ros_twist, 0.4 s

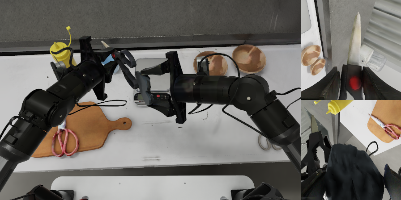R 245 4 352, 27 83 -48, -70 -17 -69, 74. L 338 99 343, 79 -44 -43, 52 11 85, 27. Camera -3 -4 863, 39 1 -92, -1 -100 -1

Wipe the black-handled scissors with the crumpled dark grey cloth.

right_twist: {linear: {x: 0.020, y: 0.026, z: 0.059}, angular: {x: 0.06, y: -0.24, z: -0.06}}
right_gripper: {position: 0.033}
left_twist: {linear: {x: 0.000, y: 0.001, z: 0.000}, angular: {x: -0.02, y: 0.01, z: 0.00}}
left_gripper: {position: 0.000}
